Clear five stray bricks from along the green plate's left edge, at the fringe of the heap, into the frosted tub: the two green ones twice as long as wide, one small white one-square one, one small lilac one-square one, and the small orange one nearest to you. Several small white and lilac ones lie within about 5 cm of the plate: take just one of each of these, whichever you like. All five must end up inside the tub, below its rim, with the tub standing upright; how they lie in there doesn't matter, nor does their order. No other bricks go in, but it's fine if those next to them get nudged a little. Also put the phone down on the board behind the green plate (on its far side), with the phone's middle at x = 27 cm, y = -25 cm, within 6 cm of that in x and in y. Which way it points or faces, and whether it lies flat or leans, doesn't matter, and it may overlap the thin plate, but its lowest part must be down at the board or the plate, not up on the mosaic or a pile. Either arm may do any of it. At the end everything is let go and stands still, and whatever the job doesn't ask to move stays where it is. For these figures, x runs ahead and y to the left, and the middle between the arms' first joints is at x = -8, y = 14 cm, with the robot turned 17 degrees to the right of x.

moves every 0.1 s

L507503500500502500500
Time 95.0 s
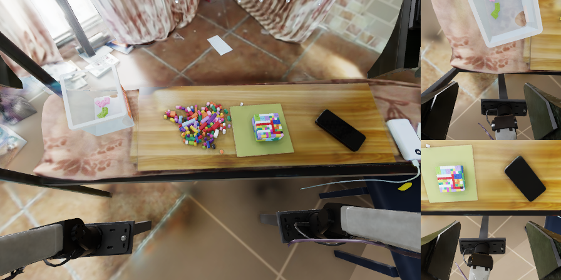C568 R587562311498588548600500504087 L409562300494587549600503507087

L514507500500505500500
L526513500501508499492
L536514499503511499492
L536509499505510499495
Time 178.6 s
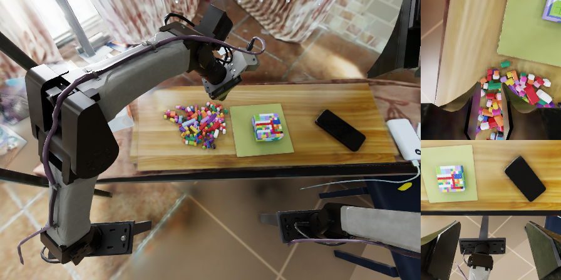C568 R587562311498588548600500504087 L514621337555581519529503404027

L515515492498506500500
L513513496499504500500
L511511499500503499500
L511509501501503499500
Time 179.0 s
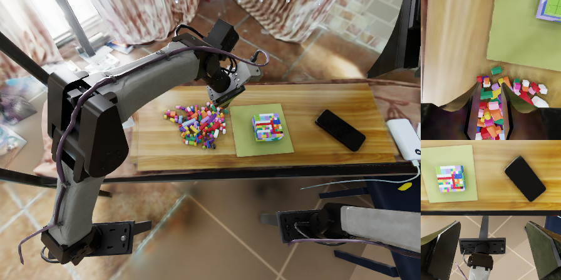C568 R587562311498588548600500504087 L517627335553583515527500404027

L510506502502502499500
L509505503502502499500
L509505503
L508507503
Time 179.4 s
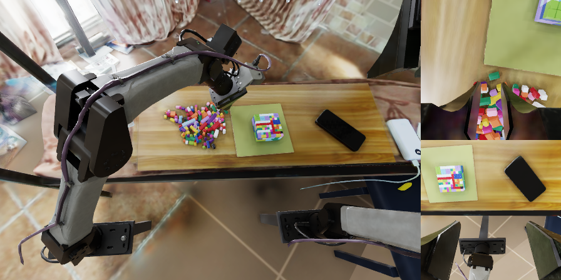C568 R587562311498588548600500504087 L518629334553583515526501403027

L508507503
L506506503
L505504502
L503504502
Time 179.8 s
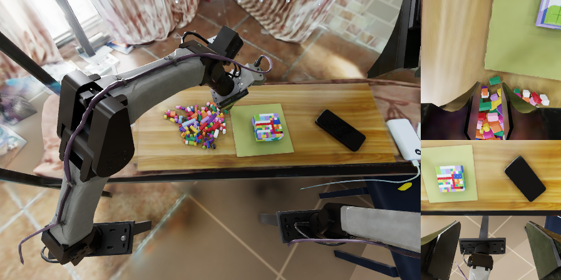C568 R587562311498588548600500504087 L520630335554583516525502403027

L502504501
L502504501
L502504500
L502504500
L502504500
L502504500
L502504500
L502504500
L501503500
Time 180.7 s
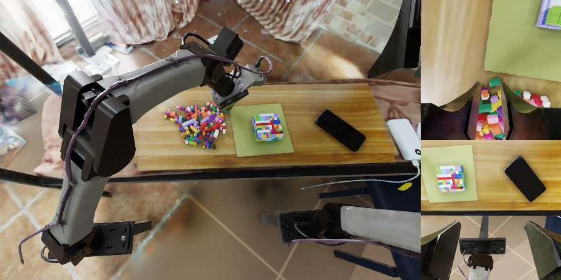C568 R587562311498588548600500504087 L520630335554583515525502403027

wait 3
L501505499499500501500
L501510498
L501512497498500502500
L500510497
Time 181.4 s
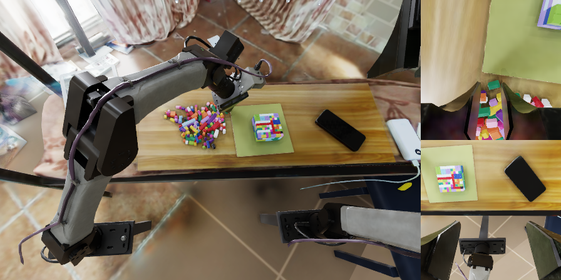C568 R587562311498588548600500504087 L520633334553583515525501403027

L499509498498500502500
L499509498
L498510498
L498509498498500502500
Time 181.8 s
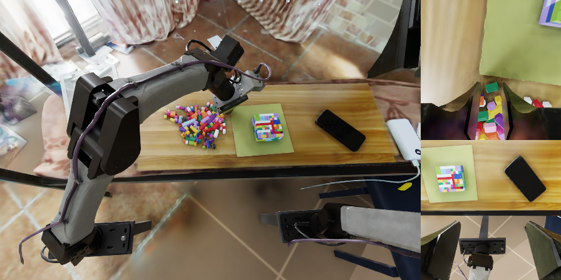C568 R587562311498588548600500504087 L520636334552584513525500403027

L499506498
L499504499
hold
hold
hold
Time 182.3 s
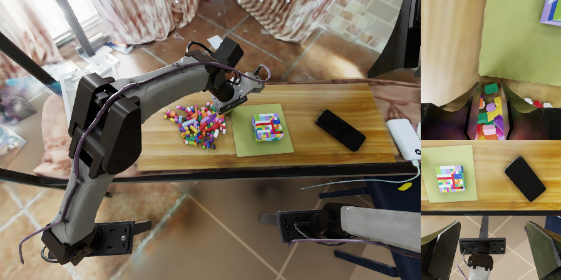C568 R587562311498588548600500504087 L520637334552585513525499403027

L500501499499500501473
L500500499499500500473
L499501499499500501486
L499501499499500501486
L499501499499500501486
L500486501502500499490
L501471502504500497490
L502457504506500495490
L503443505509500493490
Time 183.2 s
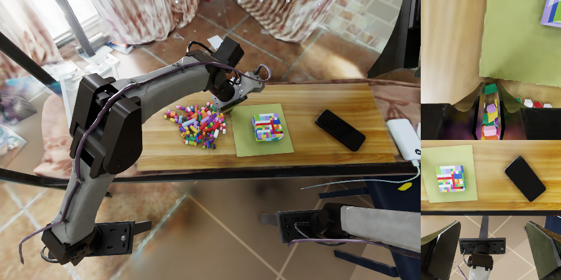C568 R587562311498588548600500504087 L520637334552584513525500403015

L504435505510500492490
L492429501508495494490
L480432494504489496490
L471442489500486499490
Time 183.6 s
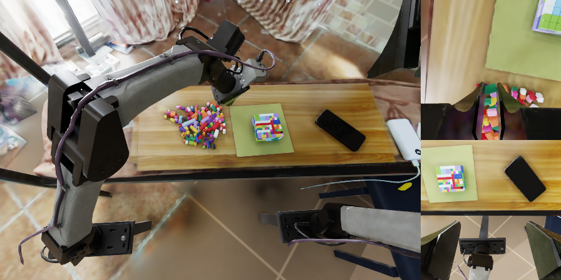C568 R587562311498588548600500504087 L519623334555581520529504404015

L462451487497484501490
L457457487495482502490
L454463488494482503490
L449464490496481502490
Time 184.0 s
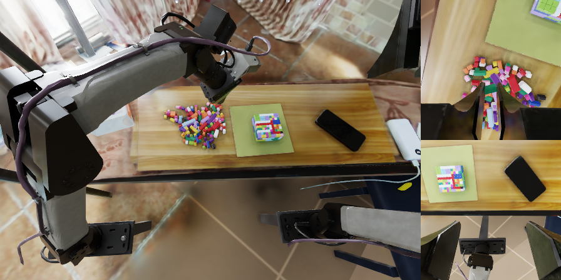C568 R587562311498588548600500504087 L510615331549584523542500409015

L448465490497480501490
L452467489498481500490
L452467492500481499490
L451470493502480499490
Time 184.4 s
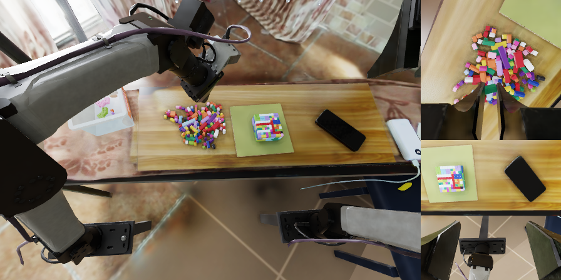C568 R587562311498588548600500504087 L497611328543586528558498418015

L452473494502481499490
L452474498504481498490
L452475500505481497490
L453477500505481497490
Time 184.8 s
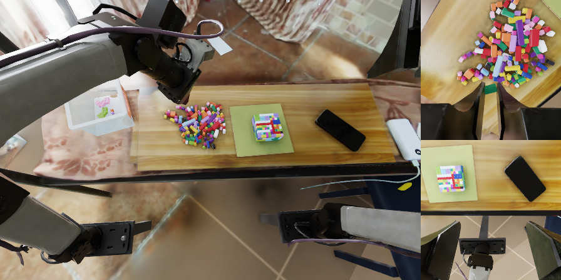C568 R587562311498588548600500504087 L483609325536587533571497430015

L453476502506481497490
L453475503507481497490
L453477502506481497490
R502505501499498500500 L452478502506481497490
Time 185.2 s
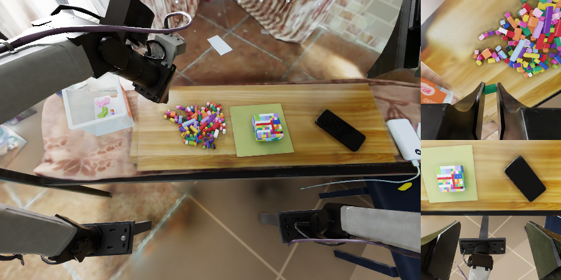C568 R587562311498588548600500504087 L470607325531587539582497442015

R505509502498497499500 L452479502506481497490
R506513502498495499500 L453480500506482498490
R511522505496491499500 L453480500507482498490
R515528507496488498500 L453480499507481498490
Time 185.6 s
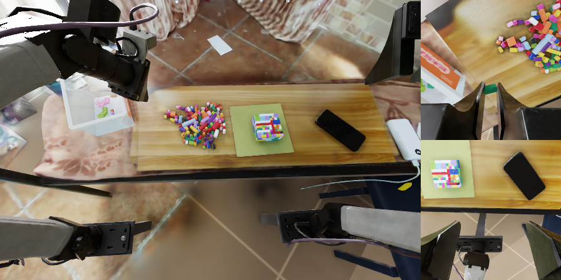C568 R589567310497590544600499508087 L455605324523587544592496460015

R516530510496486498500 L453480499507482499490
R517534512496484498500 L452480499506481499490
R518537514496482498500 L452481499506482499490
R518538514495482497500 L453483497505482499490
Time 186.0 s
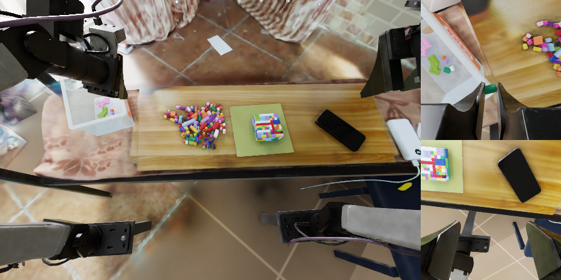C568 R595577311494593537598498520087 L440604325514586549597496478015

R519539514495481497500 L452484495505482500490
R520540514495480497500 L452485494505481500490
R519538512496482498500 L455486494505482500490
R520540511495481498500 L459490495504483500490
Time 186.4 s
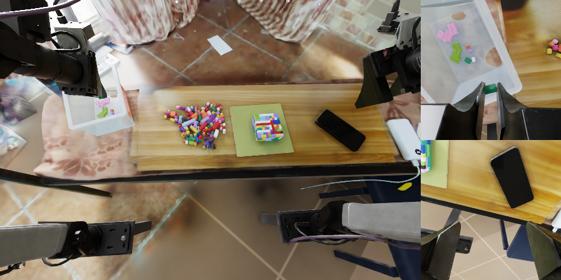C568 R601589314492595529594497535087 L426603325505586551600496496015

R520541511495481498500 L463494497504483500490
R518538510495482498500 L468496498504485501490
R516537509494482498500 L474508504501489501490
R516536508494482498500 L478519510498494501490
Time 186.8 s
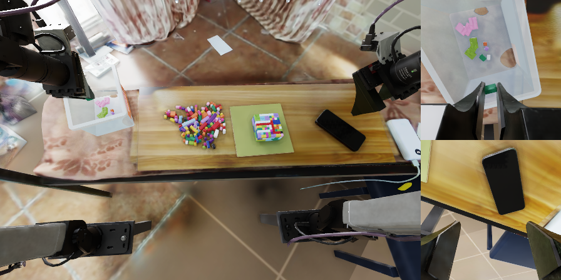C568 R606599317490597522587497550087 L418605325499586550600496509015

R515534506493483498500 L481526512496496500490
R515534503494485499500 L486533514495498500490
R515533501494487499500 L491530517498499501490
R514532499495489499500 L494526519500500501490
